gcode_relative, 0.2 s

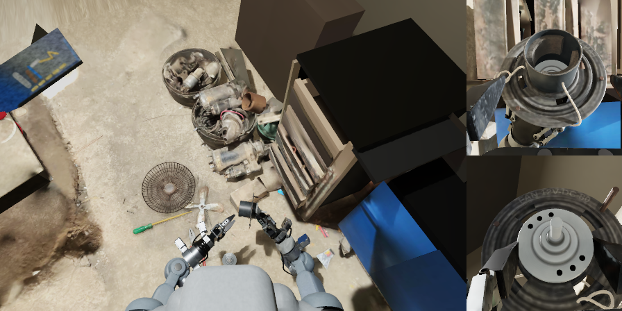R 380 -97 339, 66 64 40, 59 -11 -80, 66. L 354 -9 343, 65 -76 0, -2 -1 100, 94. Camera 56 -19 1521, 44 0 -90, -3 -100 -2

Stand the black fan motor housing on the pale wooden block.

T1 G91 G1 X0.8 Y-1.0 Z1.8 A0.2 B-0.3 C0.0 S50.4
T2 G91 G1 X14.7 Y-18.0 Z-1.4 A0.0 B0.0 C0.2 S93.5
